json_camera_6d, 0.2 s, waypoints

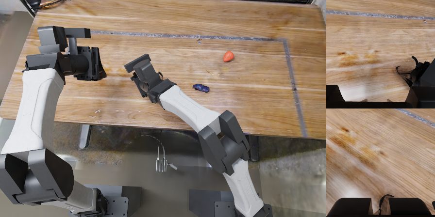R -78 -87 853, -38 -31 87, 84 -52 18, 1. L -218 -114 701, 31 -26 92, 95 11 -29, 33. Camera 797, 2 -36 -93
{"right": {"position": [-0.078, -0.087, 0.853], "rotation": [-0.394, -0.798, -0.457, 0.837, -0.517, 0.181], "gripper": 0.001}, "left": {"position": [-0.218, -0.114, 0.701], "rotation": [0.031, -0.960, -0.280, 0.951, 0.114, -0.287], "gripper": 0.033}}

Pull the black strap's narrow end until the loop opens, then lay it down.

{"right": {"position": [-0.081, -0.085, 0.866], "rotation": [-0.379, -0.799, -0.467, 0.831, -0.516, 0.208], "gripper": 0.000}, "left": {"position": [-0.221, -0.115, 0.701], "rotation": [0.034, -0.959, -0.280, 0.953, 0.116, -0.280], "gripper": 0.034}}
